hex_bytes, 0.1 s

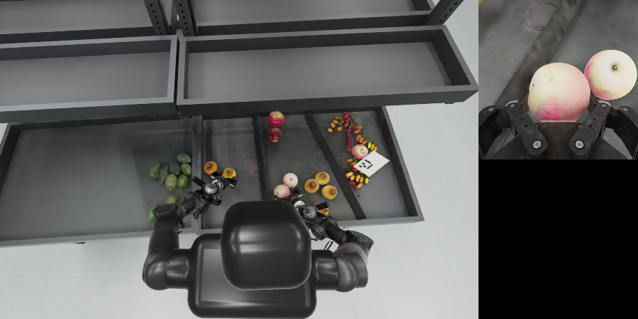R 214 1274 329, -33 74 59, 87 0 49, 79. L -79 1254 422, 26 78 57, -91 0 41, 65. Camera 1333, -1 92 38, 100 1 0

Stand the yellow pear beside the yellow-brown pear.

7E980082B80180B7FF8F080484089180F804805B66
